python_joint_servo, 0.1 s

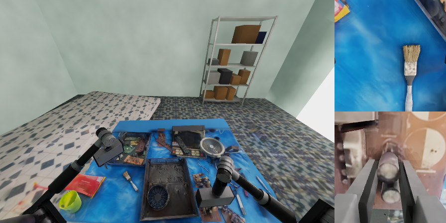R joints 133 -67 -140 -107 51 115 55, 374 -213 92, -1 -1 -100, 10 -100 1, 14. L joints -114 -78 126 -106 -16 117 -85, 575 354 149, 10 10 -99, 72 -69 0, 81. Torso joints 466. Base. Camera 138 1 820, 85 1 -53, 2 -100 0
right.servo_j([2.330, -1.177, -2.447, -1.869, 0.888, 2.010, 0.955])
right.gripper.move(0.014)
left.servo_j([-1.981, -1.370, 2.192, -1.858, -0.285, 2.044, -1.482])
left.gripper.move(0.081)
torso.move(0.466)
base.move(0.000, 0.000, 0.000)

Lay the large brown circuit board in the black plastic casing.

right.servo_j([2.381, -1.218, -2.423, -1.845, 0.910, 2.059, 0.961])
right.gripper.move(0.000)
left.gripper.move(0.082)
